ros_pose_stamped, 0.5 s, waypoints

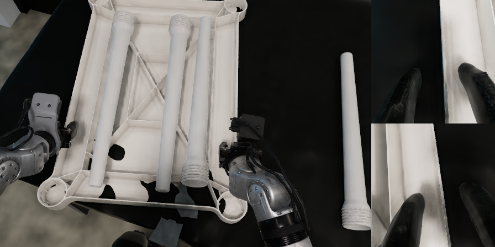R 363 -47 44, 60 18 -78, 29 -96 0, 37. L 280 317 43, 64 23 -74, 29 -96 -4, 37. Camera 89 -38 714, 39 15 -91, 35 -94 0
right_pose: {position: {x: 0.3635, y: -0.0468, z: 0.0440}, orientation: {x: -0.933, y: -0.138, z: -0.329, w: 0.049}}
right_gripper: {position: 0.0367}
left_pose: {position: {x: 0.2797, y: 0.3168, z: 0.0426}, orientation: {x: -0.923, y: -0.132, z: -0.356, w: 0.071}}
left_gripper: {position: 0.0371}

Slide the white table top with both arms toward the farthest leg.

right_pose: {position: {x: 0.3619, y: -0.0478, z: 0.0249}, orientation: {x: -0.934, y: -0.138, z: -0.327, w: 0.048}}
right_gripper: {position: 0.0360}
left_pose: {position: {x: 0.2801, y: 0.3144, z: 0.0246}, orientation: {x: -0.923, y: -0.131, z: -0.355, w: 0.068}}
left_gripper: {position: 0.0364}
